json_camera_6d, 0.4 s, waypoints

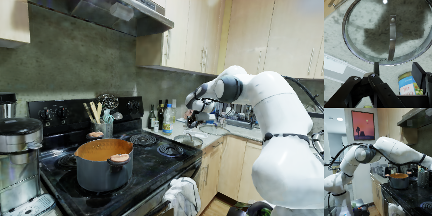R 230 137 1212, -19 79 59, -96 -1 -29, 53. Camera 426, 6 -98 -17
{"arm": {"position": [0.230, 0.137, 1.212], "rotation": [0.216, 0.618, -0.756, -0.958, -0.014, -0.285], "gripper": 0.053}}

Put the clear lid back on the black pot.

{"arm": {"position": [0.213, 0.199, 1.260], "rotation": [0.233, 0.623, -0.747, -0.952, -0.010, -0.305], "gripper": 0.052}}
